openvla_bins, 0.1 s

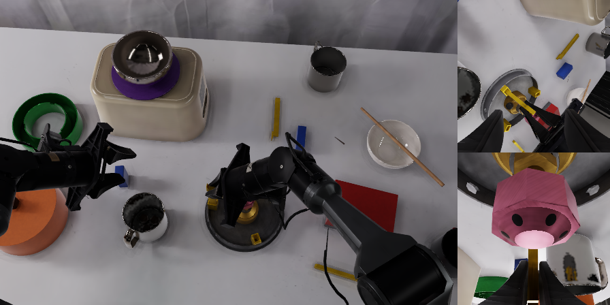R -28 76 945, -60 24 76, -19 89 -43, 8. L -190 23 847, 60 -2 80, 44 -83 -36, 47. Camera 981, 0 -44 -90

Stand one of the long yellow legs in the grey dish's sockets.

128 128 127 128 128 128 0 128 128 128 128 128 128 122
